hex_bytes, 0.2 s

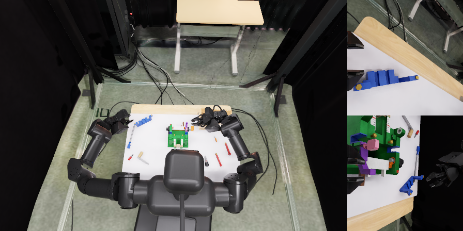R 143 1186 563, -87 49 4, 2 -3 100, 17. L -302 1245 619, 51 69 52, 49 26 -83, 32. Camera 1337, 1 89 46, 100 -1 0

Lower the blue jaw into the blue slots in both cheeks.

800800800800800800D8A7E9940782687822678B0B
